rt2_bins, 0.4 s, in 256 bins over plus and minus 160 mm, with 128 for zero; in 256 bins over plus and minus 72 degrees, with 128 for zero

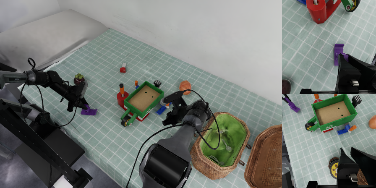R 343 -178 138, 19 46 -87, 93 -37 1, 28. L 182 218 58, 26 -42 -87, -86 -51 -1, 14. Camera -67 -331 826, 49 38 -79, 61 -79 -1

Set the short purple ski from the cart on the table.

0 123 132 136 134 138 113 184 128 129 128 128 127 128 191
